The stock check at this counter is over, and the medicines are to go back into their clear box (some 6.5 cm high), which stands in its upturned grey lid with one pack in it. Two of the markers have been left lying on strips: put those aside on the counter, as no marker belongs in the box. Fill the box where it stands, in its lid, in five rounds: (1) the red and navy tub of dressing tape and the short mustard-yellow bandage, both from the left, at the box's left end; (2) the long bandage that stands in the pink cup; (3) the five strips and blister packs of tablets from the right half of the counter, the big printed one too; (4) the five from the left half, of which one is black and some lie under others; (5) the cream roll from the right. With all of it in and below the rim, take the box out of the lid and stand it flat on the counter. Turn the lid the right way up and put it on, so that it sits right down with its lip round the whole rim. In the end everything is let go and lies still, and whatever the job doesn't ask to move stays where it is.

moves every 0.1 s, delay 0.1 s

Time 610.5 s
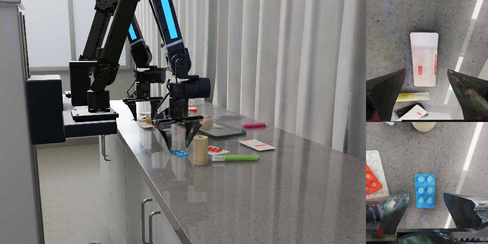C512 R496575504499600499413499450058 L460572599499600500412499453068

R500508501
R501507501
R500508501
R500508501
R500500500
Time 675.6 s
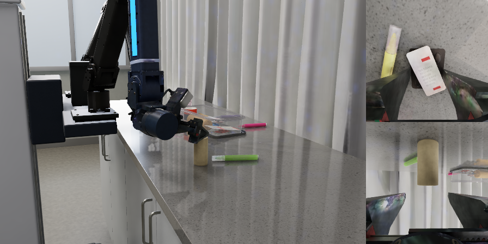C512 R510555477572531562435501576074 L452576634500600498422501563053

L499471501
L499489500
L497499498
hold
hold
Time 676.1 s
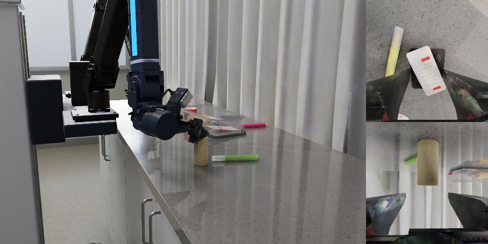C512 R510555477572531562435501576074 L452569634500600499422501563053

hold
hold
hold
hold
L512490494501492499490
L524481488501485498490
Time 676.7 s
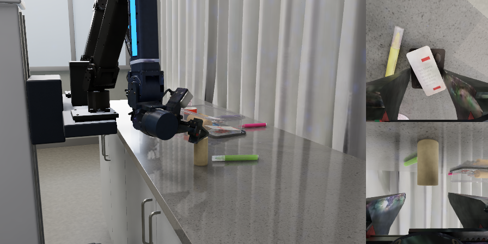C512 R510555477572531562435501576074 L453568634500600499421501561053

L530481483501482498490
L528486482500482499490
L525489484500484500490
L526490484500484500490
L527491483501484500490
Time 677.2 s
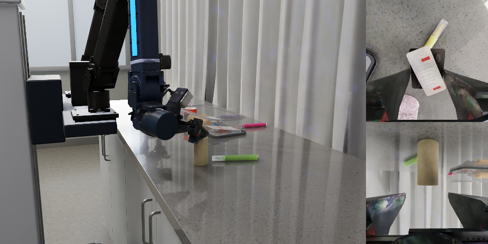C512 R510555477572531562435501576074 L467560627504600500410503542053

L526492484501485500490
L526493485501484500490
L528493485501484500490
L527493485501485499490
L526494485500485499490
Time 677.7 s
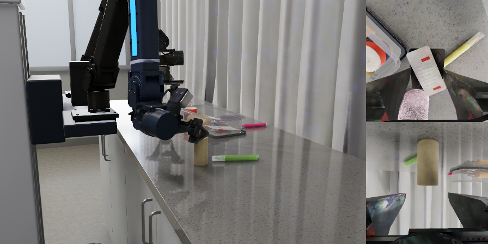C512 R510555477572531562435501576074 L484555618506600501402506519053

L527494485500484500490
L527495485501485500490
L527495484501485500490
L527496484501484500490
L526497485501485500490
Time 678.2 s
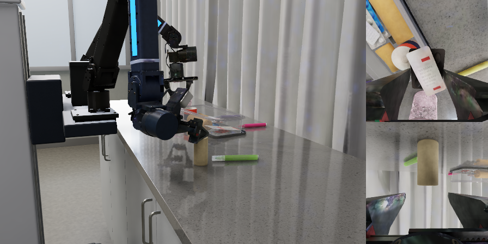C512 R510555477572531562435501576074 L499552610509600502400509497053

L526498486501485500490
L527498485500485500490
L525499486500485500490
L525501485500485500490
L527502485501485500490
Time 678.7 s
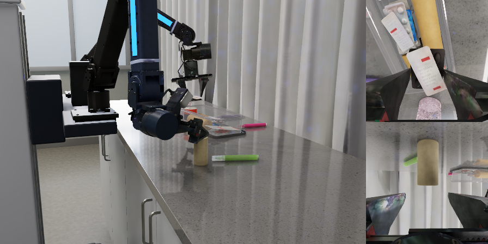C512 R510555477572531562435501576074 L515549602511599503404512475053

L526503485501486500490
L524508485500486500490
L525514486500486500490
L518514490501489501490
L506520496501494502490
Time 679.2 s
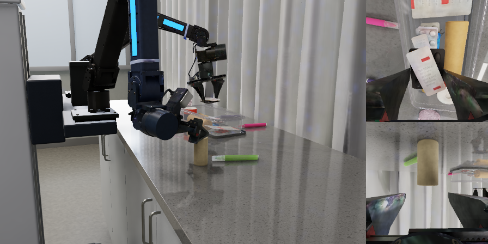C512 R510555477572531562435501576074 L528551595514599504411515457053

L501526501501497503490
L502529503
L502528503
L502520503
L501515503
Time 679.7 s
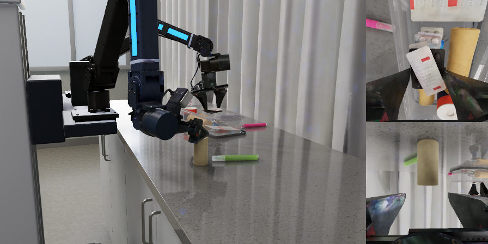C512 R510555477572531562435501576074 L530561594512599505412513454053

L500509503501500500514
L499507502501500500508
L499505502
L500502502
L500501502
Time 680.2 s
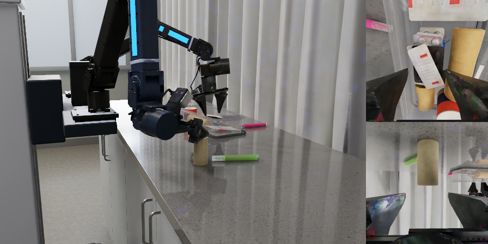C512 R510555477572531562435501576074 L530564594512599505412513454061

L500501502
L498485501
L495468499
L495473499
L497488499
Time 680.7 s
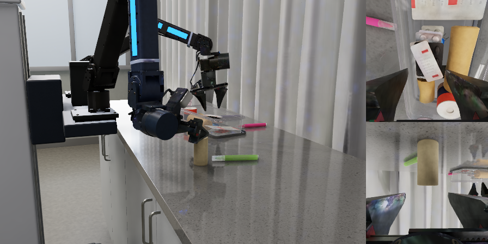C512 R510555477572531562435501576074 L530555595514599505412515454061

L496503499
L497504499
L497504499
L497504499
L498503499
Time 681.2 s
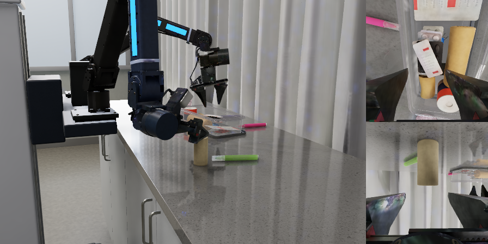C512 R510555477572531562435501576074 L529555594513599505412514454061

hold
hold
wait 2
R503508502
R505517504
R507521505
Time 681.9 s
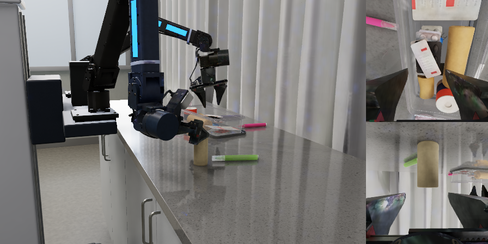C512 R511558478572532562435500576074 L529555594512599506412514454061

R507521503
R508521503
R507520503
R505513501
R503505499500501499460
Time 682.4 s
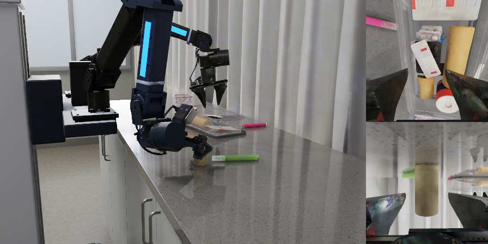C512 R513567480572531562435500576074 L529555594512599506412514454061

R501502499500501500460
R500501500500500500463
R500501500500500500482
R500501500500500500485
R500501501500500500485
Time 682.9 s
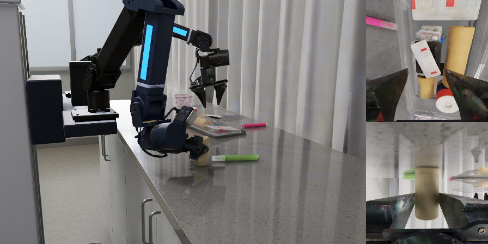C512 R514567480573531561435500576038 L529555594512599506412514454061

R500501501500500500485
R500486500
R499471500
R500476500
R499491501
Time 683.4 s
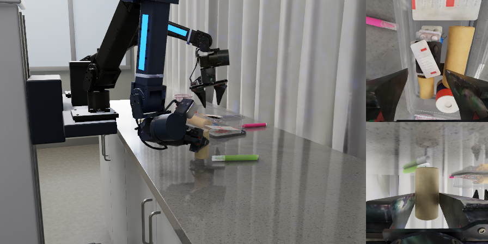C512 R514560480573531561435501576038 L529555594512599506412514454061

hold
hold
hold
R500498499
hold
hold
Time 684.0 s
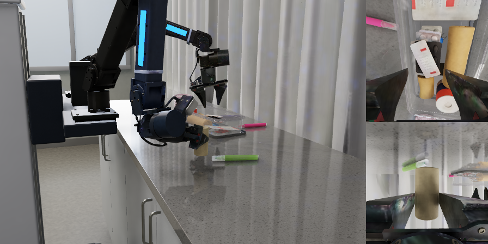C512 R514560480573531561435500576038 L529555594512599506412514454061

hold
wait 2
R503494508492498500490 L498496503501508501500
R506489516484497499490 L497492504502516503500
R511490524479496499490 L495490509502521503493
R513493527479497500490 L493491513502522503493
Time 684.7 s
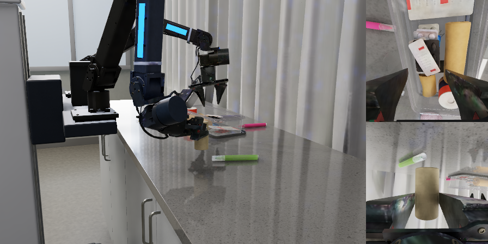C512 R514557485570538560432510573038 L528554595511599506407512465059

R510496517486499501490 L494494509501515502500
R511496517486499501490 L495492511500515501500
R512496524483497501490 L492492513500519501500
R510497518487498500490 L496492510500515500500
R510498517487499501490 L497493513500515500493
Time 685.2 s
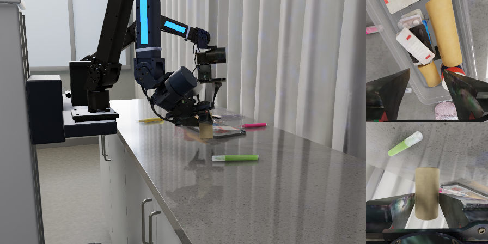C512 R518554498566552554427528562038 L524553601507600506401508490054

R512497525484497501490 L494494515500518501493
R509497519488498501490 L496494511499514500500
R509498518487498501490 L497494513499515499500
R512497525484496501490 L495495514499519500500
R511497519488497500490 L497495510499515500500
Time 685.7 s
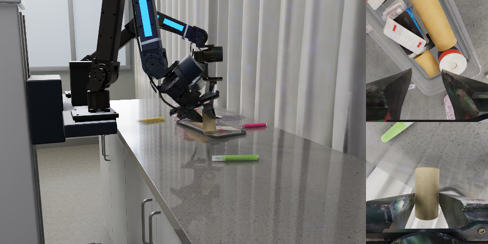C512 R522552512560565546421541545038 L519552608505600504401504516048

R510498517487498501490 L497495512499515499494
R512497525484496502490 L494496515500519500493
R511495520488496501490 L497495511499515499500
R510497518487496501490 L497496513499515499500
R512498525484494502490 L495497514499518500500
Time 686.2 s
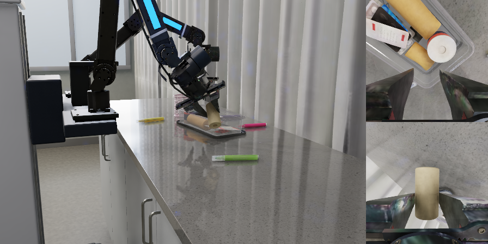C512 R525551521555574539417545532038 L516552614503600504407502536042

R511497520488495500490 L497497511499514499500
R509498519488495501490 L497497512499515499494
R511498525485494503490 L495498515499519499494
R510496521489495501490 L497498511499515499500
R509499519488494502490 L498499512499515499500
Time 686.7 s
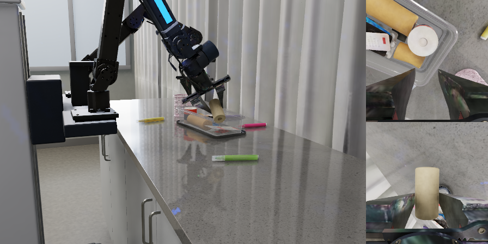C512 R529550535548583529412547510038 L511552621500600502419499559036

R511500525484492503490 L496500514499519499500
R510497522489494501490 L498499511499515499500
R509498520488494502490 L499500512498515498493
R511499525485492504490 L497503511498519499493
R509498522489493502490 L499502508498514498500
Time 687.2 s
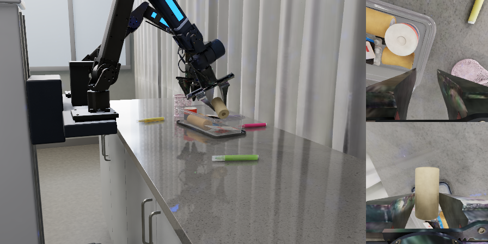C512 R533549547540590517410542489038 L507555627498600501436498577030

R507500520489492503490 L502502505499515498500
R511501524486491505490 L504503502498519498500
R508499521490493503490 L504502501498514498500
R506501520489492504490 L504501500498507498500
R510502525486490505490 L504499499499502498500
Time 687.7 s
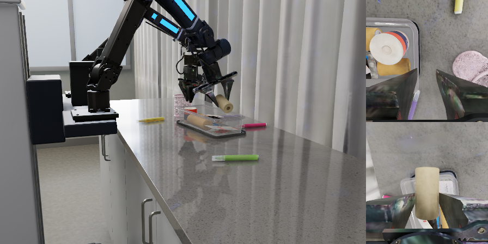C512 R536549557531595508410532471038 L506556629498600501452498588030

R507501521490492503490 L504499499
R504504520491493504490 L504499499
R510505524489493505490 L504499499
R508505522492494503490 L503499499
R502514511495497502490 L502499499
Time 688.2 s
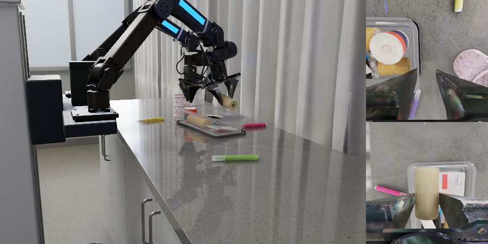C512 R540550571525597499413522455038 L507556629499600500453499588030

R505523504497499500490
R507528503
R507524503
R507519502
R506512501
